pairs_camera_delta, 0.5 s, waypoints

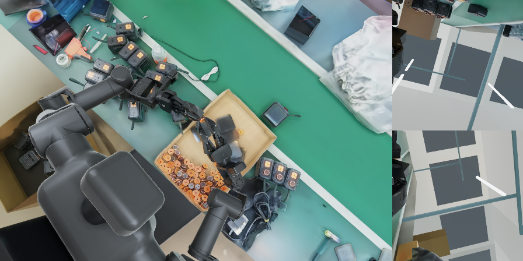R 28 -33 973, -48 -87 -11, 83 -49 27, 25. L 13 -54 986, 89 42 -19, 2 -45 -89, 24. Camera 1209, 0 -15 -99

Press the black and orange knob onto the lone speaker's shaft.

R: position x=-1 y=+0 z=+1 rotation rx=-0.2 ry=+0.3 rz=-0.1 grip=+21 | L: position x=+0 y=+1 z=-1 rotation rx=-0.1 ry=+0.1 rz=+0.1 grip=-12
